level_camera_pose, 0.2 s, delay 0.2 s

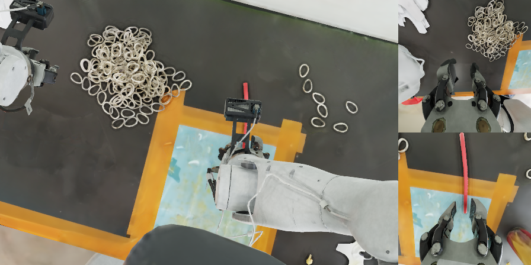R 91 1255 202, 4 89 46, 100 0 -9, 32. L -295 1118 330, 11 94 31, 95 0 -32, 30. Camera 1282, 0 98 18, 100 0 0
R523814301504589546600500491032 L426779333511594531595500468030

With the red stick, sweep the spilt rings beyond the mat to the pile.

R523815301504589546600500491030 L426779333511594532595500468030
